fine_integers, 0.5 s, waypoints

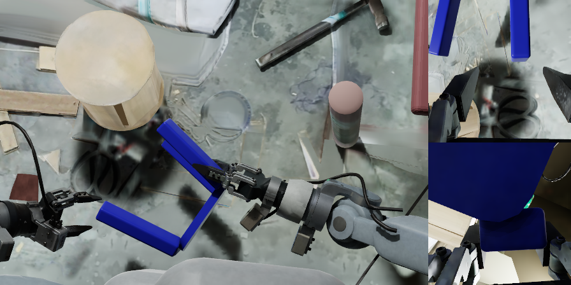R 279 72 290, 27 96 -3, -42 15 90, 40. L 176 275 194, 19 -69 -70, -83 26 -49, 65. Camera 106 31 1441, 18 2 -98, 10 -99 0
27904,7246,29004,-1827,19477,17690,3996,17642,27506,19391,14153,-23195,11011,6512

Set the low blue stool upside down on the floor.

28101,7300,29925,-2433,18548,18058,0,16678,26792,19778,13826,-23104,10672,6436
